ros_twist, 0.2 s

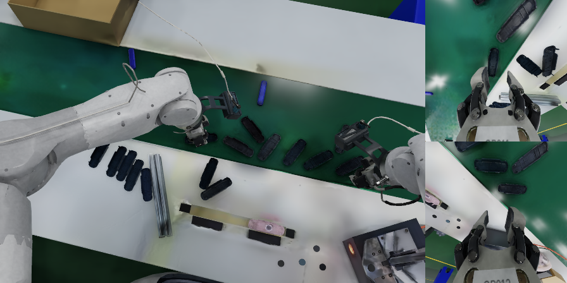R 480 -301 101, 18 18 -97, 71 -71 1, 37. L 512 97 58, 11 -19 -98, -88 -48 0, 39. Camera 135 -21 975, 37 9 -92, 23 -97 0

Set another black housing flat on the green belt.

right_twist: {linear: {x: 0.000, y: 0.000, z: 0.000}, angular: {x: 0.00, y: 0.00, z: 0.00}}
right_gripper: {position: 0.037}
left_twist: {linear: {x: -0.058, y: -0.028, z: -0.004}, angular: {x: 0.12, y: 0.11, z: 0.73}}
left_gripper: {position: 0.039}
